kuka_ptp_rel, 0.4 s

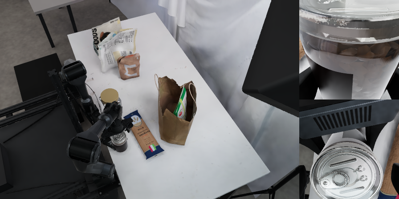R joints 49 74 -40 0 62 -53, 123 -158 121, 0 -1 -100, 98 21 0, 96. L joints -84 127 -43 -15 -57 3, 119 -156 38, 35 -85 -38, -92 -38 0, 74. Camera 23 -745 1217, 24 53 -81, 91 -41 0

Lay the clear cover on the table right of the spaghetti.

R: PTP_REL {A1 0.09, A2 -0.18, A3 0.06, A4 0.00, A5 0.06, A6 0.09}
R: GRIP(95.6)
L: GRIP(33.0)
